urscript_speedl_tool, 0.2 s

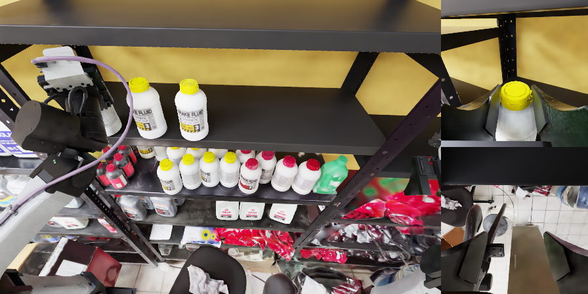R 587 508 295, 1 89 46, 100 1 -4, 87. L -324 238 432, -39 -36 85, 91 2 42, 46. Camera 703, 0 74 68, 100 0 0

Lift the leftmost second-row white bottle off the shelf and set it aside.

speedl(in_tool([0.000, 0.000, 0.000, 0.00, 0.00, 0.00]), a=5) # right
rq_move(0) # right
speedl(in_tool([0.000, 0.001, -0.001, 0.00, 0.00, 0.00]), a=5) # left
rq_move(250) # left
